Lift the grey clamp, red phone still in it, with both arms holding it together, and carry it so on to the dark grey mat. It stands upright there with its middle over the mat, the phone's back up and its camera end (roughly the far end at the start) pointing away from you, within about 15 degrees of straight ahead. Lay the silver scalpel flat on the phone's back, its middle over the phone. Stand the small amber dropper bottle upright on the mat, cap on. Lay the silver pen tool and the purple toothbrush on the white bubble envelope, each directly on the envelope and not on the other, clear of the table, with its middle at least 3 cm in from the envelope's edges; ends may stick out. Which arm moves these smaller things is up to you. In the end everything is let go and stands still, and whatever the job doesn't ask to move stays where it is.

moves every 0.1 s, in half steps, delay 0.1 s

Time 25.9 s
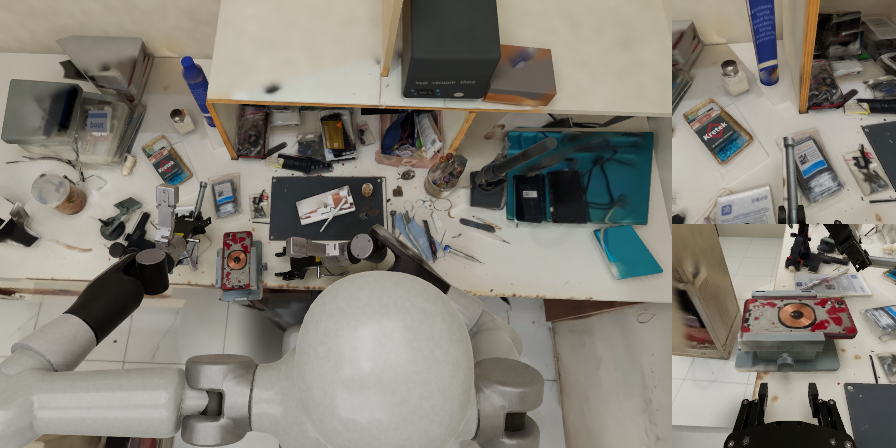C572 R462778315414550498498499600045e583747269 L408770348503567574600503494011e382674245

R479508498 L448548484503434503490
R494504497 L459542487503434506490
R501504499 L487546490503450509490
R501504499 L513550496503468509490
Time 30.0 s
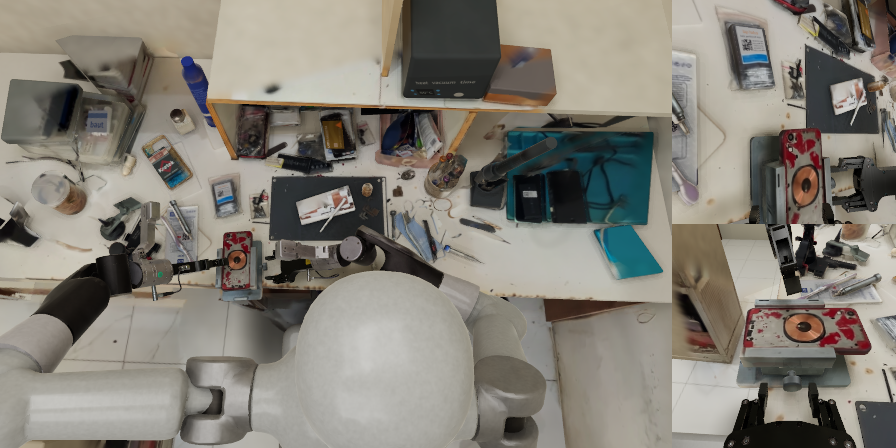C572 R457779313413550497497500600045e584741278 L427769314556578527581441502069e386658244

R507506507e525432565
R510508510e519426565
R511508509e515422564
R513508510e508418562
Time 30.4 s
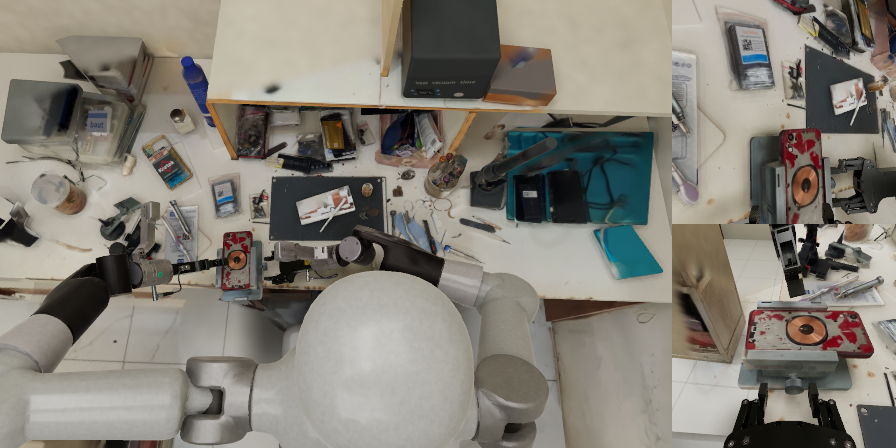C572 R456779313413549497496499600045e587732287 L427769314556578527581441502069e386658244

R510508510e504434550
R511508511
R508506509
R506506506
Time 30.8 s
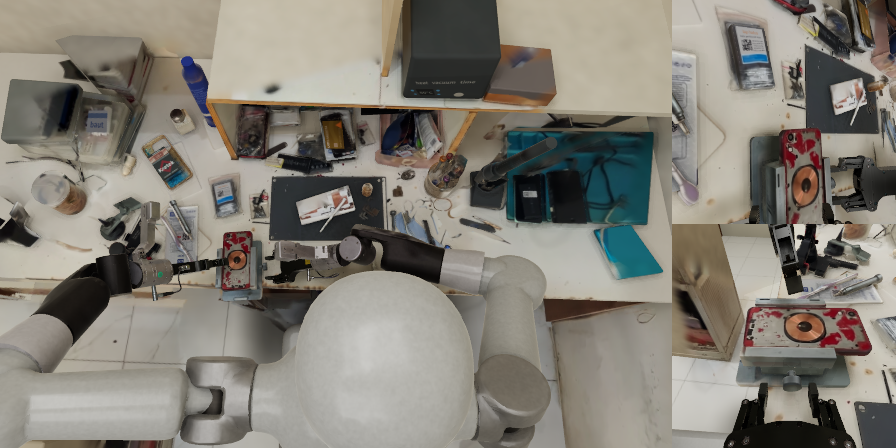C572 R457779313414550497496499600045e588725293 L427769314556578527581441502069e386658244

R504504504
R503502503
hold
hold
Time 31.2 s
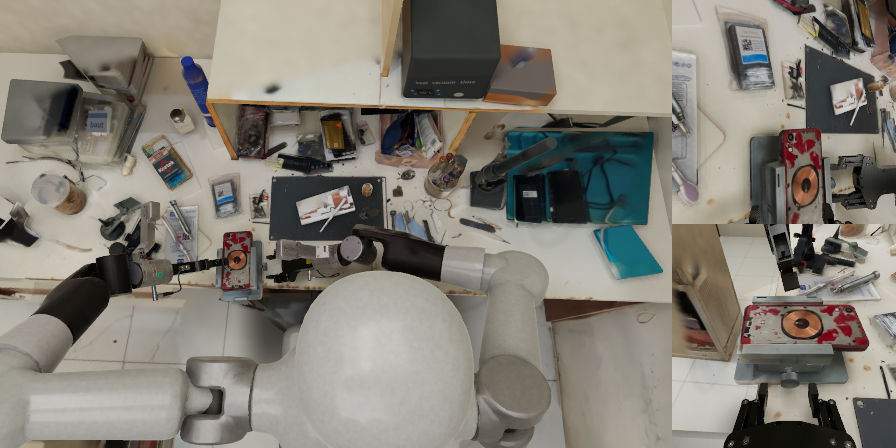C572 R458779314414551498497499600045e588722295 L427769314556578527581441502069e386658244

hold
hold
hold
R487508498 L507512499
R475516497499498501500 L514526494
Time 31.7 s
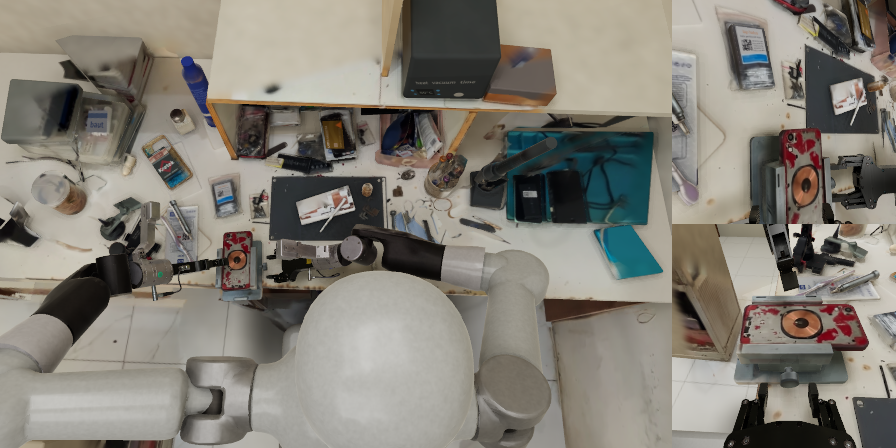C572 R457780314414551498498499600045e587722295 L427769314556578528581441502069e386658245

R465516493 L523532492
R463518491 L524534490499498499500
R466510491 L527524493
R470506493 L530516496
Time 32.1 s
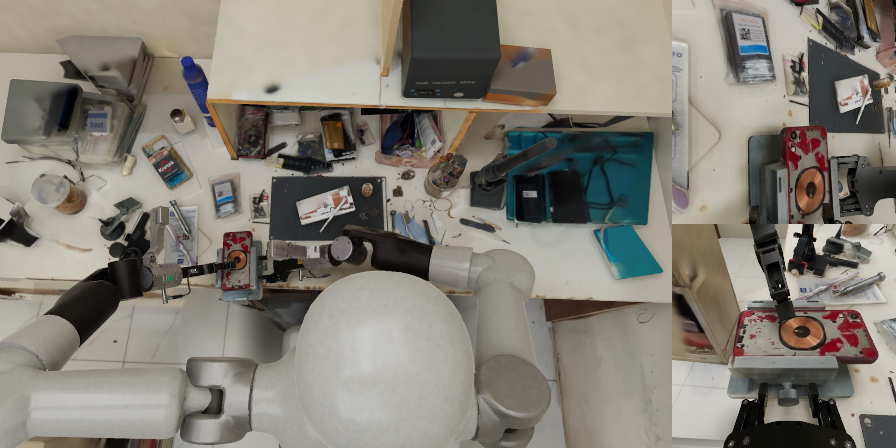C572 R451782314413550497497500600045e581724296 L430775313556578528581441502069e384662245

R475504494 L527508499
R479504496 L525502500
R484502496 L517498500
R490498493 L517496500
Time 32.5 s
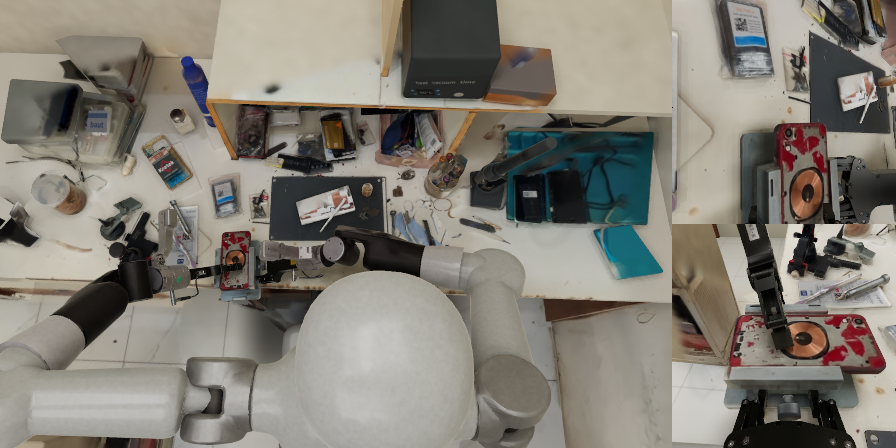C572 R447783314414551498497500600045e577725296 L433777313554579528582443503070e384664245

R492496491 L518494499
R492496491 L518494499
R492496491 L518494499
R492496491 L518494499
R492496491 L518494499
R492496491 L518494499
R492486491 L518490499
R492476491 L520484500
R493458493 L521472499
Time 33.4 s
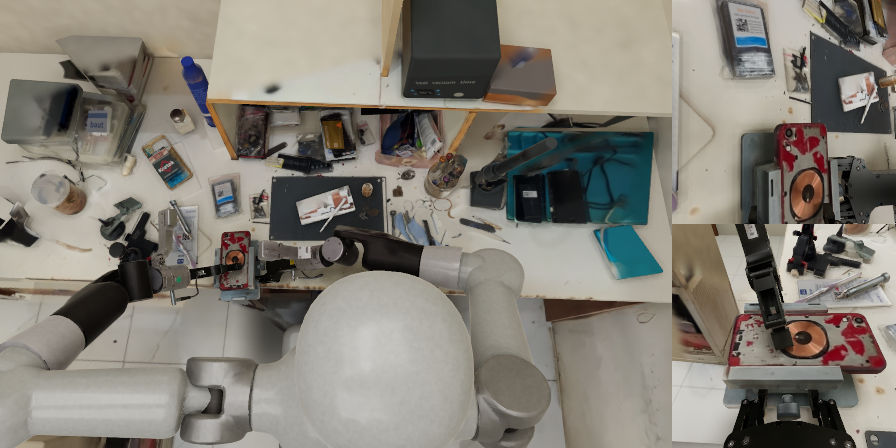C572 R447783314414551498497500600045e577724296 L433777313554579528582443503070e384664245

R492442497 L520460503
R501440507500496506500 L530458510501498496500
R510444516501492507500 L537460517501494496500
R521458524501490507500 L549470525501492496500
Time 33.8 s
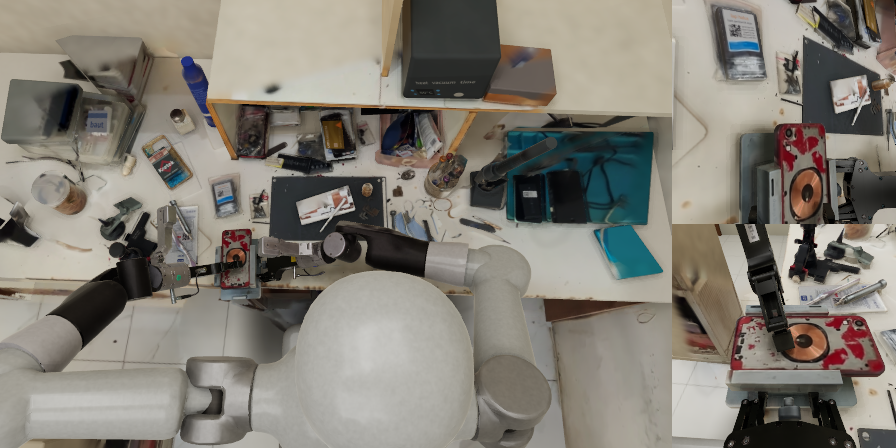C572 R449777315415552496496501600045e580721298 L435771313554579528582443505070e385660245

R528468531503488506500 L558480530501490496500
R541478539501486504500 L568484537503488494500
R543482541501484504500 L573486540503488494500
R546488544501484501500 L579488543503488494500
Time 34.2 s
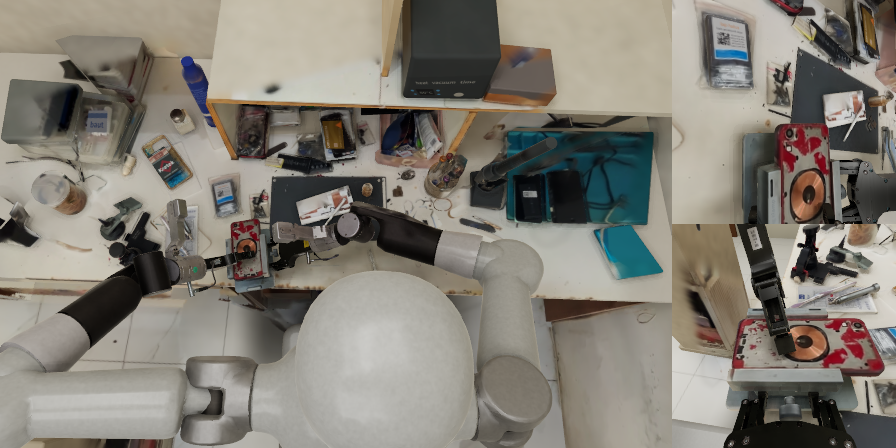C572 R458774321415551488486501599045e584717299 L444770319550580533582444513070e384665245

R549488544501484501500 L579486543504486493500
R548488543501484504500 L577486545504486493500
R542490540501484504500 L575486542504488493500
R535492536501486501500 L568486537504488493500
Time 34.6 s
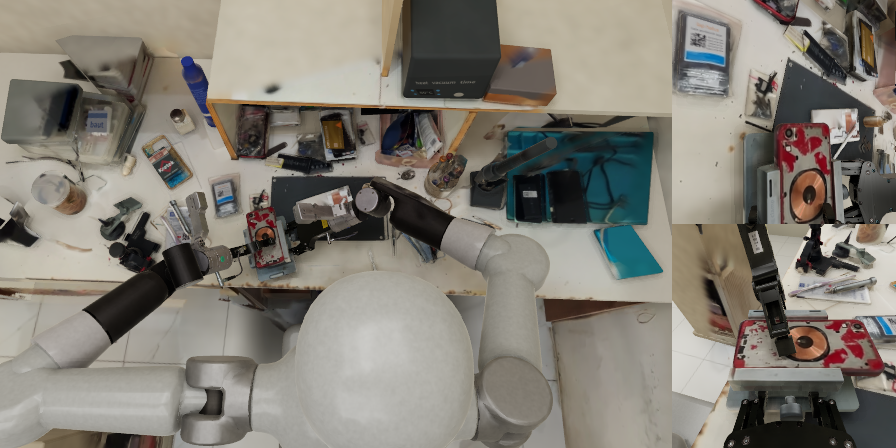C572 R470774330416550478475501597045e585713301 L456770326546580538580444522070e382680247

R528492529501488501500 L558486533503490494500
R515492519501492504500 L546486524503494494500
R506492511501494504500 L537486520504496493500
R494490500 L523488512504500496500
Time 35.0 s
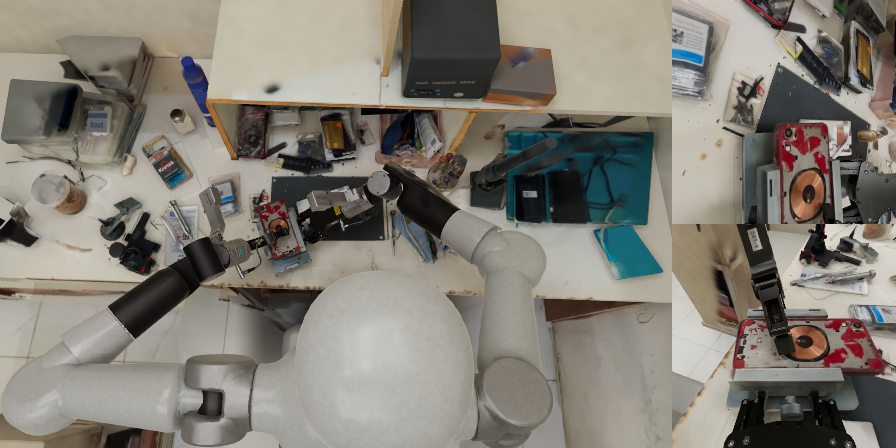C572 R477775336418551473469501595045e583712302 L464770331543580542578443527070e383695249

R487488496 L517488506
R485486493 L513488504
R486486491 L514488503
R486486491 L514488503
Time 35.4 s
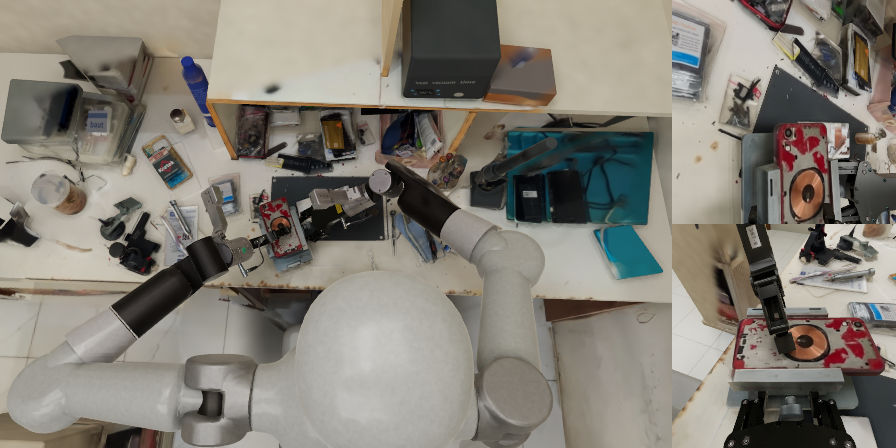C572 R478775337418551473469501595045e582712302 L464770332543580542578443527070e383697249

R486486491 L514488503
R486486491 L514488503
R486486491 L514488503
R483492491 L511494503
R483498491 L511500503
R482504490 L510506502
R482510487 L508512500
R482510487 L510512499
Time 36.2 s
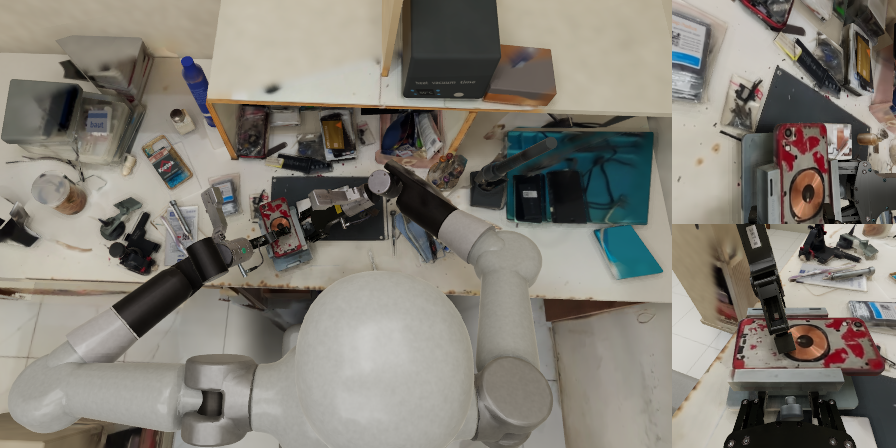C572 R477777338418551473469500595045e581713302 L464772332543579543578443527070e383698249

R483508489 L511510500
R485504490 L513506502
R486502489 L514502500
R486498489 L514500500e504520493
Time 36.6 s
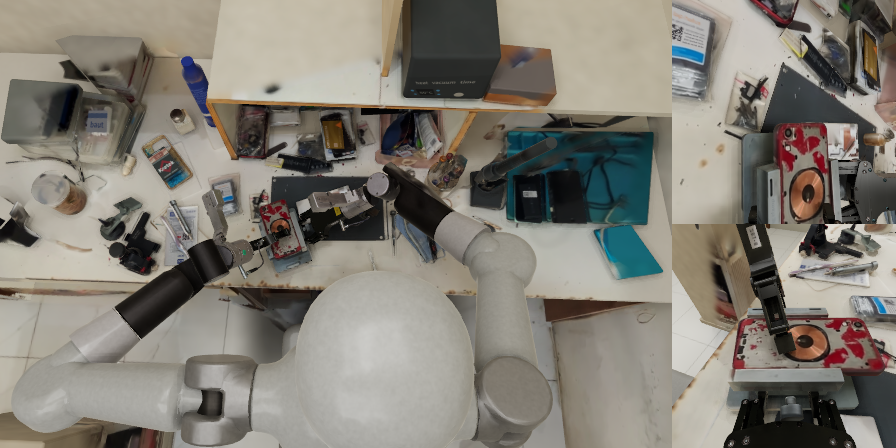C572 R477780337418551473469500595045e579715301 L463776332543579543578443527070e384699249

R486496489 L514498500e504520493
R485492490 L513494502
R485490490 L513492502
R485490490 L513492502
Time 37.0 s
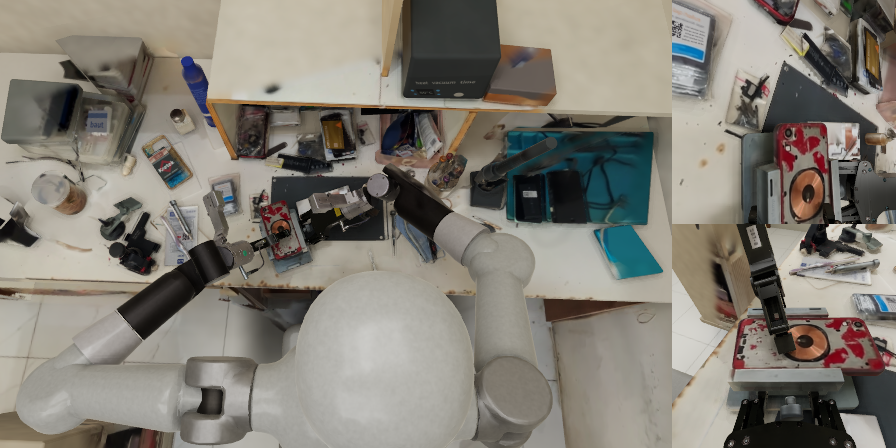C572 R477781337418551473468500595045e579715301 L464777332543579543578443527070e384701248

R485490490 L513492502
R485490490 L513492502
R485490490 L513492502
R485490490 L513492502
R485490490 L513492502
R485490493 L511490506
R483492497 L511488509
R482492501 L510488513
R482490504 L507488516
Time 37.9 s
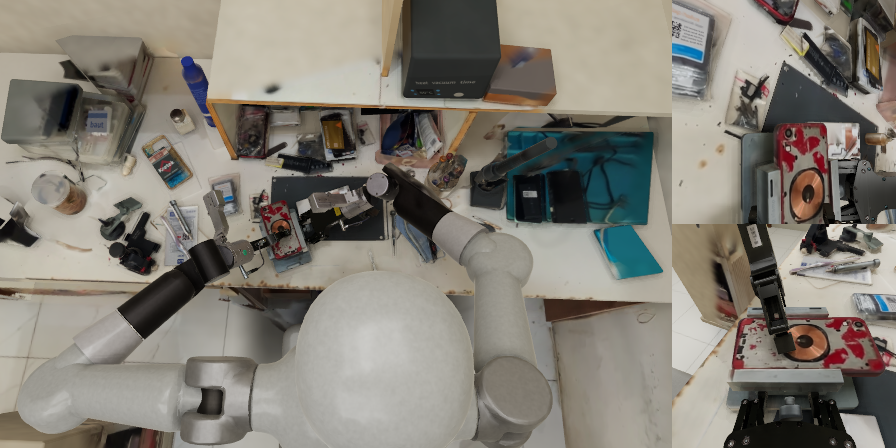C572 R477781338419551472468500595045e578715301 L464777333543580542578443527070e384702248

R480490503 L507488516
R482490501 L508488514
R483494497 L510490510
R486498494 L511494509e506520494
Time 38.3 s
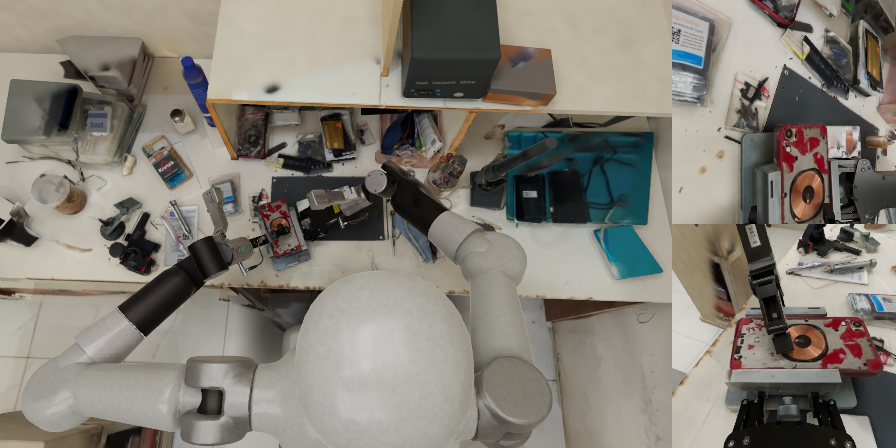C572 R476781340419551472468500595045e575715302 L463777334543580542578443527070e385703249

R489500491 L508494506e504518493
R492504491 L506496503
R492502491 L506494503
R492500491 L506494503
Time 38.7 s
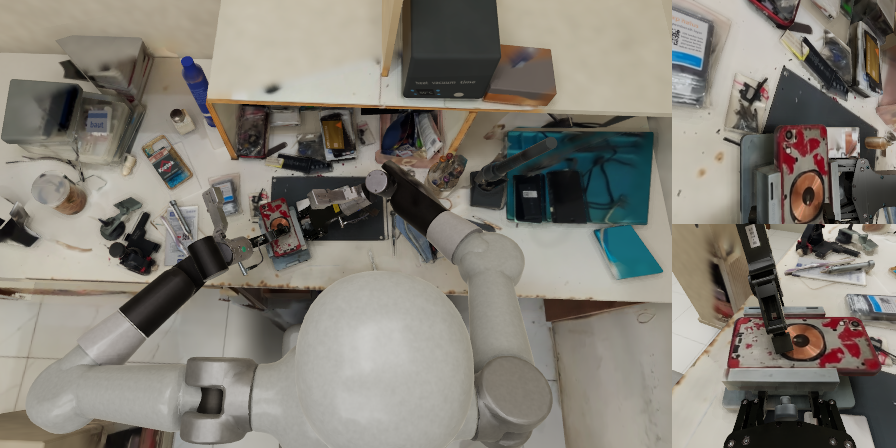C572 R476782340418550473468499595045e574716302 L463777335544579543577443527070e385705248

R493500490 L506494503
R493500490 L506494503
R492498491 L506494503
R493498490 L506494503
R493500490 L504496501
R492500491 L504496501
R511498497 L487494496
R532498505500500500500 L469492488
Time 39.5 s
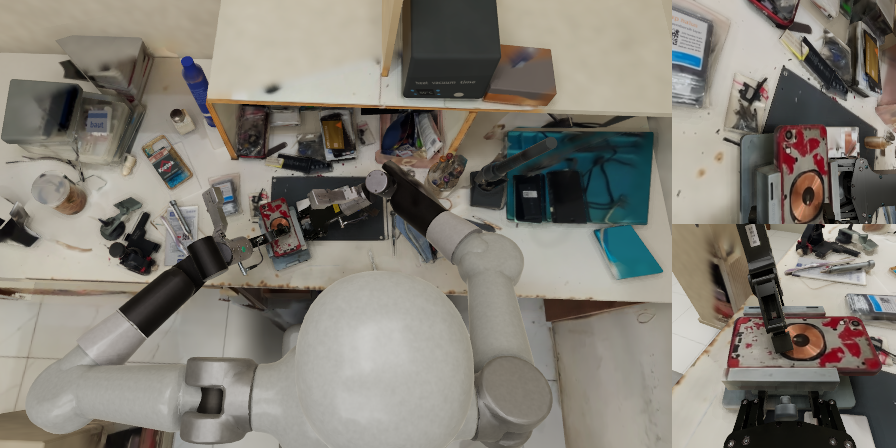C572 R476782340418550472468499595045e576716301 L463777334545578543577442526070e385703248

R558492510506518497500 L452470485
R573484515511532494500 L445454481
R592472505517546489500 L425444475508514520500
R592464502523558486500 L408446464517530534500
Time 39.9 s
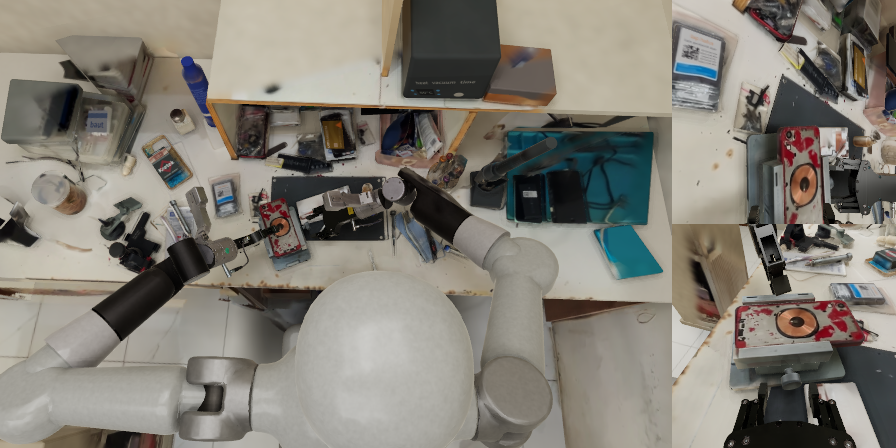C572 R486779342416553489484495599045e593713297 L456767332547577544577440523070e383682247

R593462487520564486500 L401464459519538543500e545322498
R592466477514564486500 L403474464521540544500
R580480458502564484500 L420478470518532536500
R574492450492564486500 L431480475517526531500e523454461
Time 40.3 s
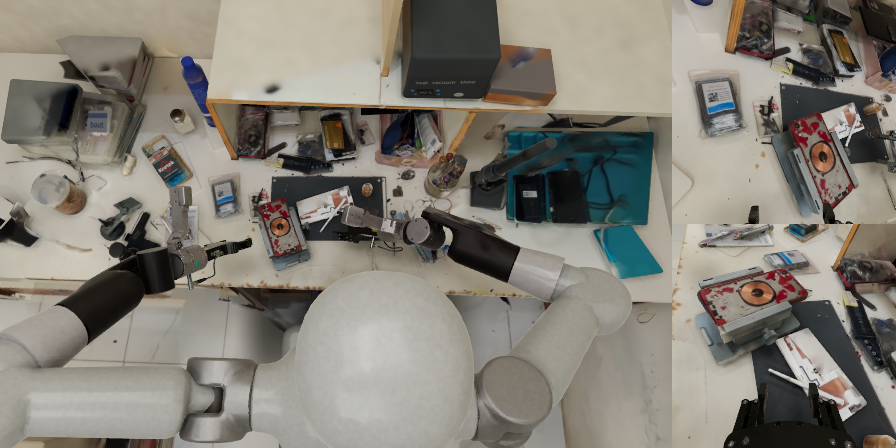C572 R505773341429561536531481593045e618708283 L439759325539581544592461491070e389650246

R560506436480560486494 L449488483513520521500e507484459
R554516430473560487494 L468490493508512511500
R543520424468558490490 L480496497504504507500
R536526420462556493492 L487498498e490518476
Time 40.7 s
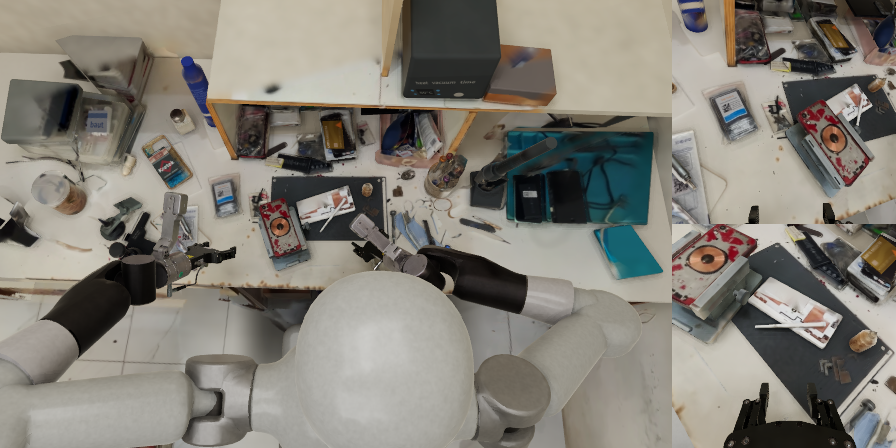C572 R519774330459574553570488571041e622713275 L431757322535582546593474475070e392645240

R530528420460554494489 L492500500e483528472
R530528423460554494492 L499498504
R528530431466546494491 L496502501
R522532442472540494494e481412589 L494504500e490520484
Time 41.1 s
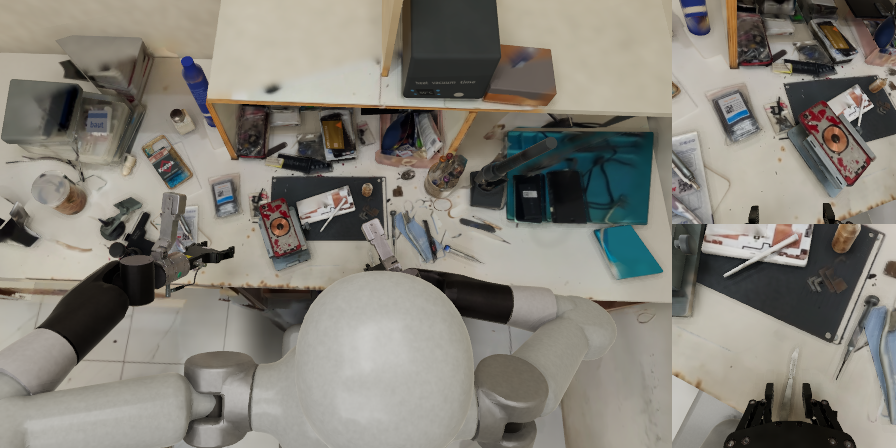C572 R527781313483590540593500538031e617721275 L430756322534582547594475475070e390648237

R520528478487524493495e484424572 L496502501e487528479
R514524509500508494500 L501498504
R506520503
R501508501e497494506
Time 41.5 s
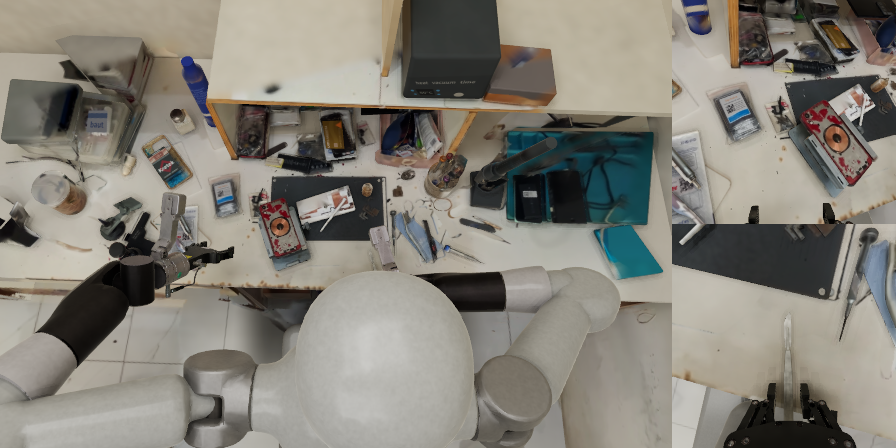C572 R530786307492594533597501523026e614711285 L430757322534582547594475476070e389650235

hold
R501500504
hold
hold
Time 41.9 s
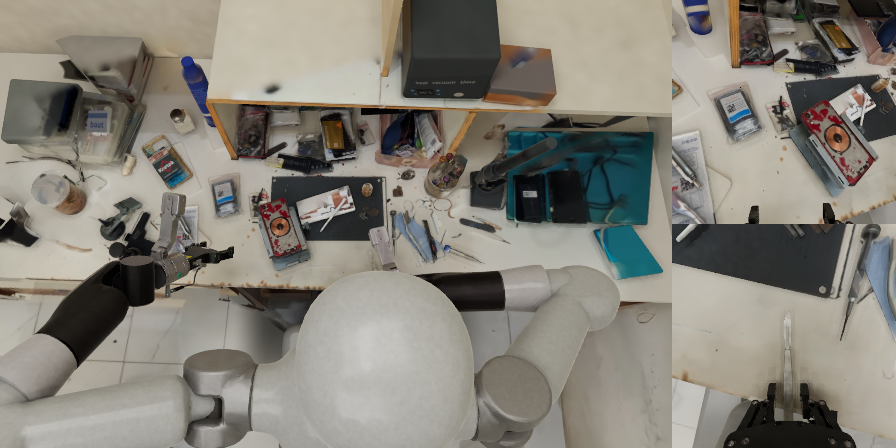C572 R530787307492594532597501522026e614711285 L430757322533582547594476476070e389650235

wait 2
R501502501
R500506503
R500508503
R499508501501500499500e490476521
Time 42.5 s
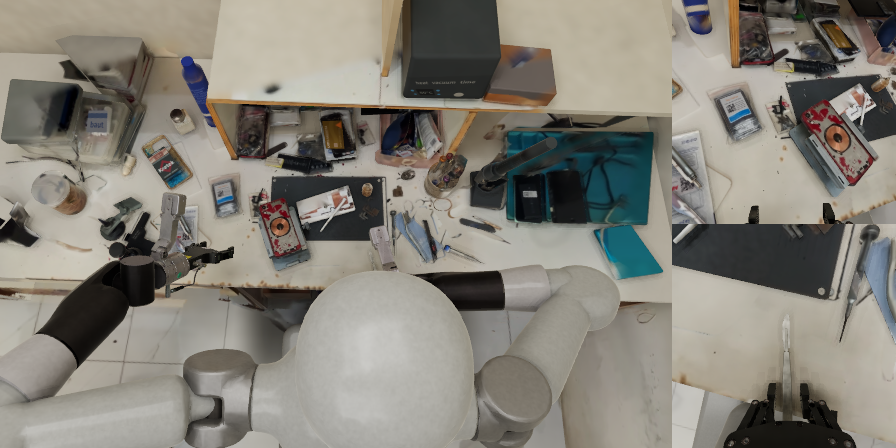C572 R530788308492594533597501522026e614710286 L430757322533582547594476476070e389651234

R499510499e487470527
R500506506
R500508503
R500508500
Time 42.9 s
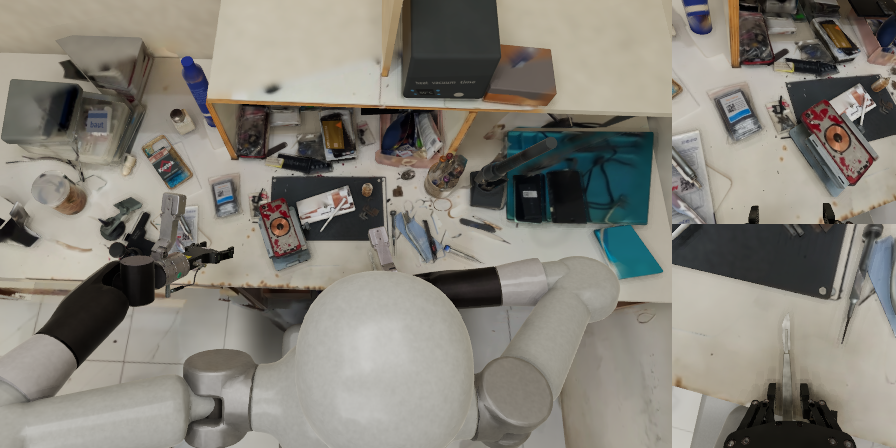C572 R530790308493594533597500522026e612707289 L430757322533582547594476476070e389651234

R499508499e491478517
R500510497e488474520
R500500500
R500500500
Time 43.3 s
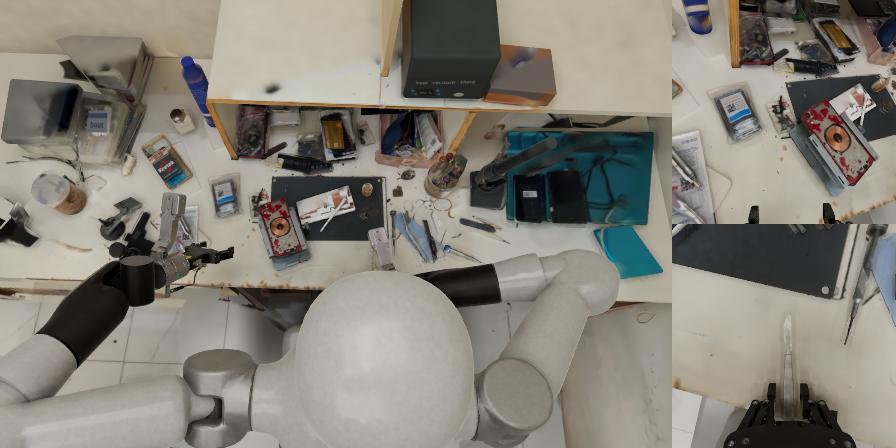C572 R529791308492594534597500522026e611704291 L430757322533582547594476476070e389651234

hold
hold
R500504500500500500495
R500506500500500500495
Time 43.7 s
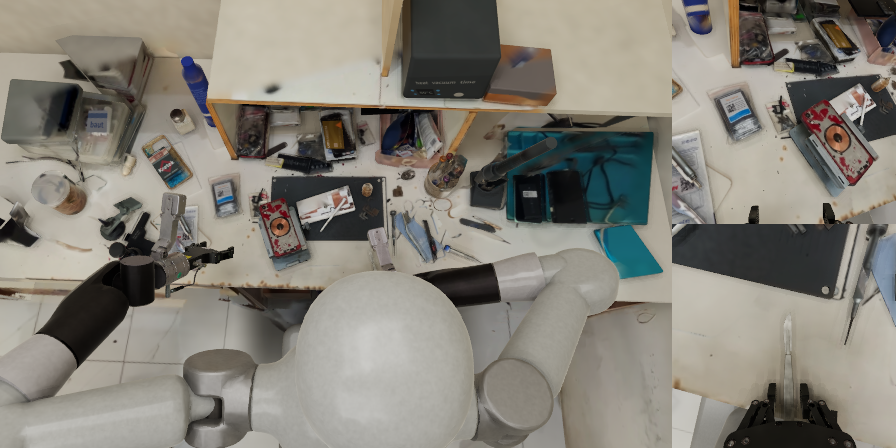C572 R529791308492594533597500522025e610704292 L430757322533582547594476476070e389651234

R500506500500500500494
R500506497499500501494e499494504
R501506496499500501494e499494504
R501504496499500499494
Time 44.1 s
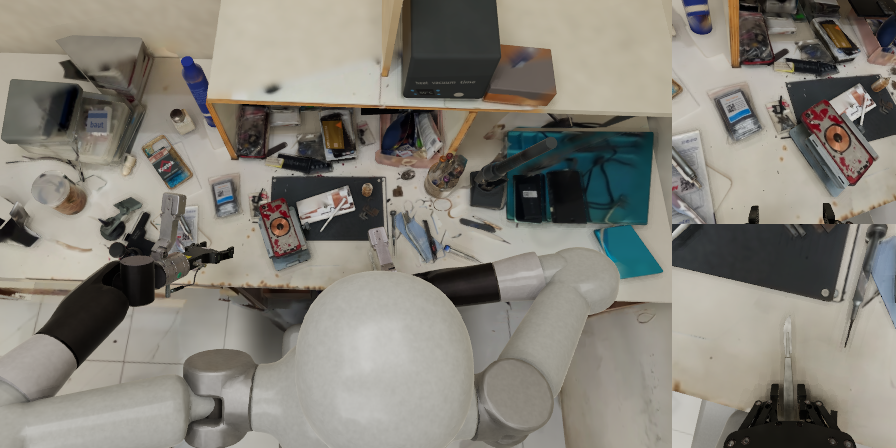C572 R529791309492594534597500522019e610704292 L430757322533582547594476476070e389651234

R500504494499500499494
R500504494497500500494
R500504494499500501494
R500502497500500500495
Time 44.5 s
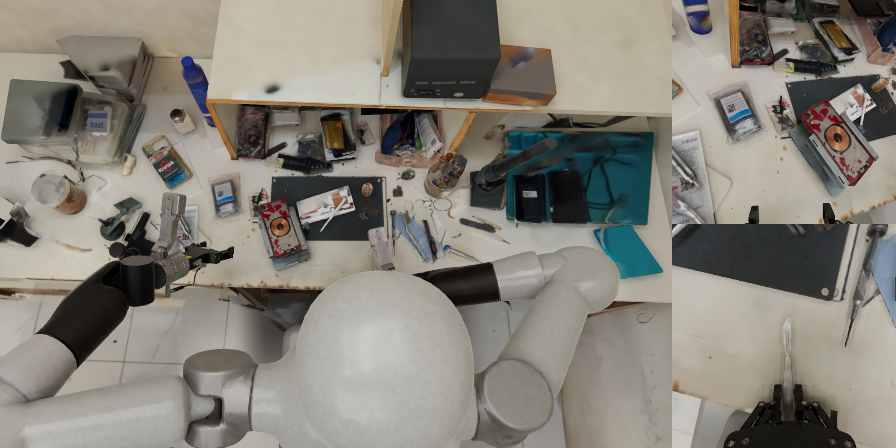C572 R529791309492594534597500522013e610703292 L430757322533582547594476476070e389651234

R500502497500500500495
R500502497499500499495
R500502497500500500495
R500500497500500500495
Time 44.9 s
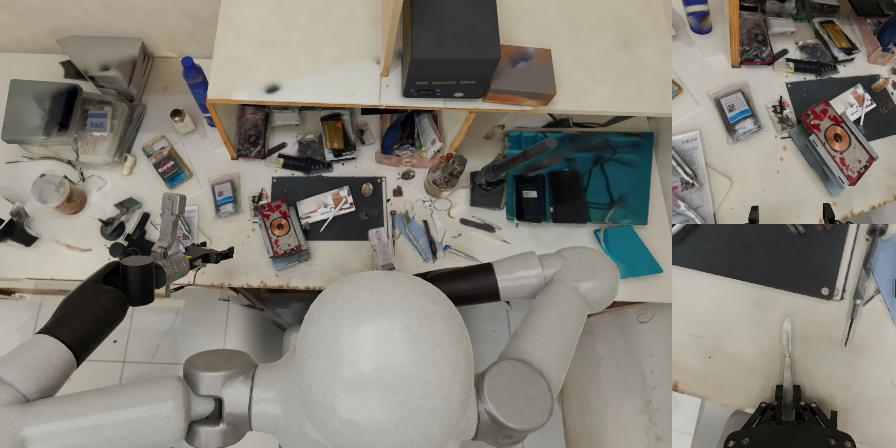C572 R529791309492594534598500522010e610703292 L430757322533582547594476476070e389651234

R500502497500500500507
hold
hold
R496478501
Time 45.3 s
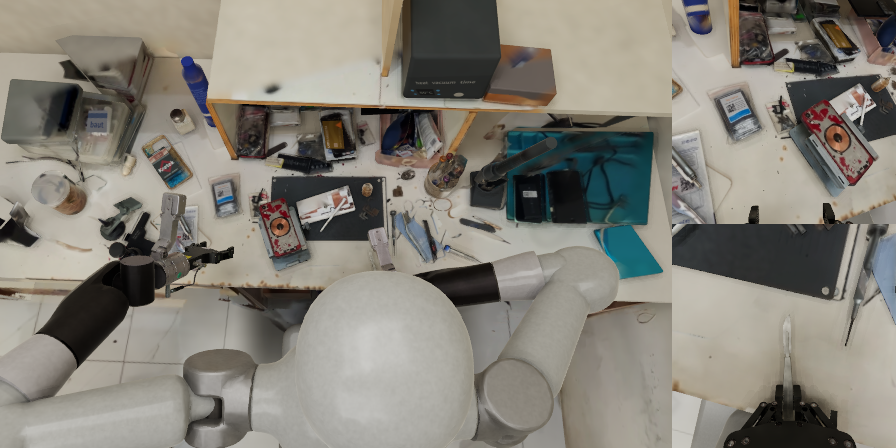C572 R529791308492594534597500522010e610703292 L430757322533582547594476476070e389651234

R493456504501498501500
R456444535510496510500
R427448557514496517500e467470532
R403450570517494520500e452472539
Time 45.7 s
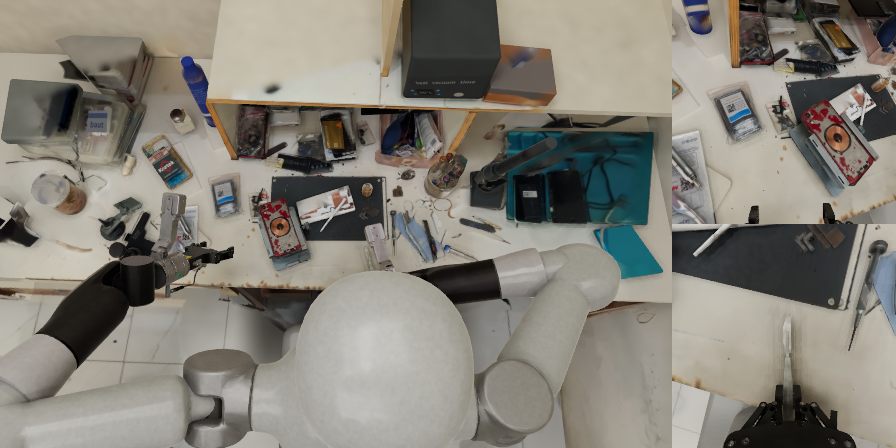C572 R524785311487593535597504524010e608701294 L430757322533582547594476476070e389651234

R397448578521494519500
R392450575520494523500
R390452574518492521500
R389452570511492517500
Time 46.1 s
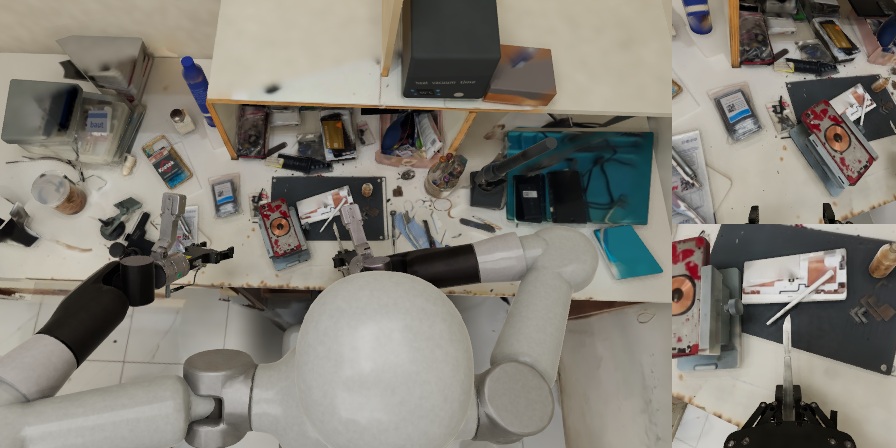C572 R503776325472585544594515529010e598698301 L430757322533582547594476476070e389651234

R383452564506490514500
R379456548490488504500
R375460533476486493500
R392478524476486490500
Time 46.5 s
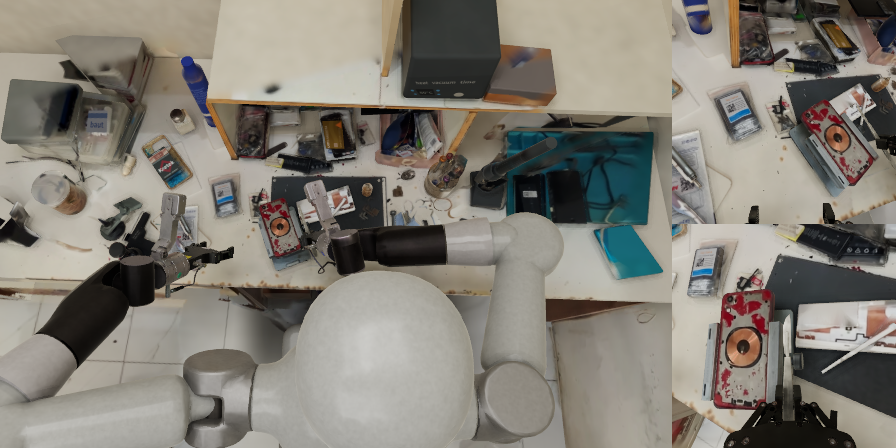C572 R480770334465586537591521535010e582698306 L430757322533582547594476476070e389651234

R416502515477488488500e397528500
R455522508487496493500e441552491
R479532498
R497522497
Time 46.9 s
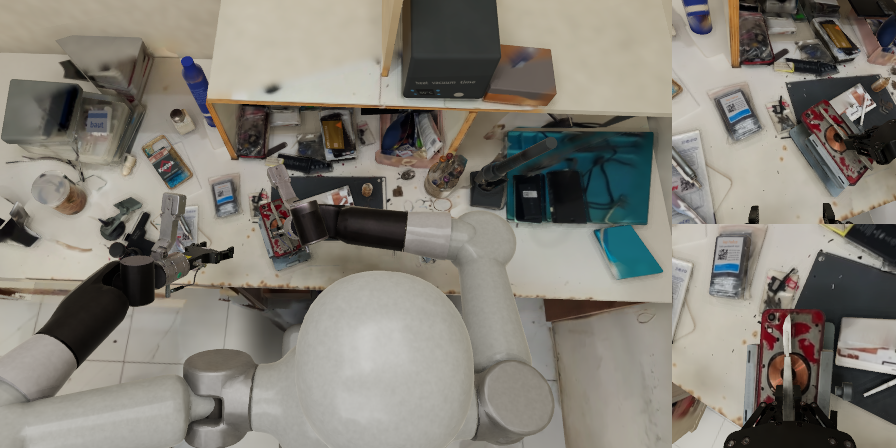C572 R466771337469592524590521538010e565701307 L430757322533582547594476476070e389651234

R500504500e500514497
Re500512497
hold
hold
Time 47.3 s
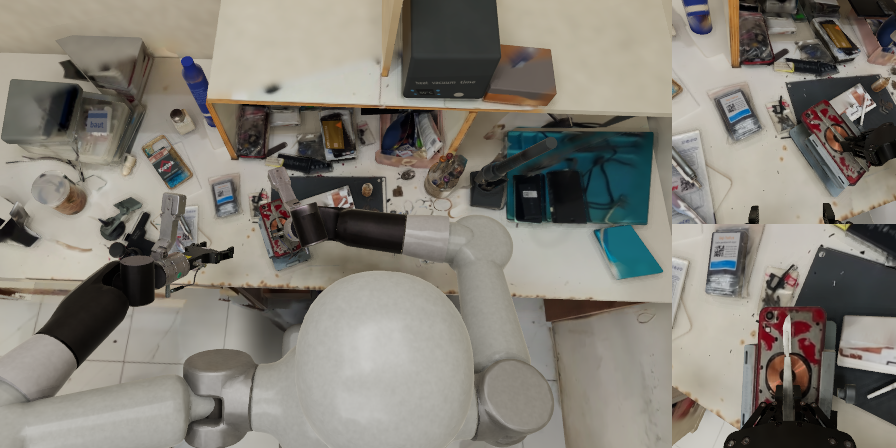C572 R466773337469592524590521538010e565704306 L430757322533582547594476476070e389651234

hold
R501498501500498500514
R500496503500500500511
R504476501501500499508
